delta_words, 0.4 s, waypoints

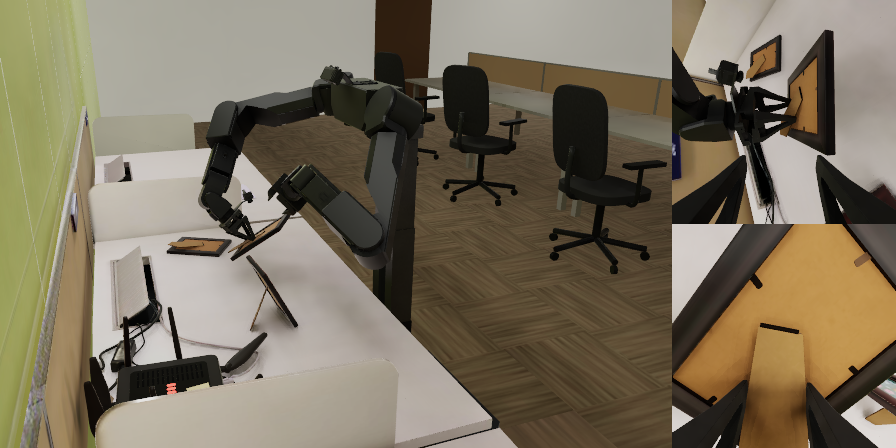R -268 685 1759, 69 72 0, 37 -36 -86, 43. L -169 553 1680, -51 62 60, 72 69 -10, 53. Base. Camera 839, 0 34 94, 100 0 0

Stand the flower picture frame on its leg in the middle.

R left 5 up 9 away 5 tipnear 1 ccw 2 tipright 5 close 15 L left 4 down 2 away 5 tipleft 1 open 1 B500500500
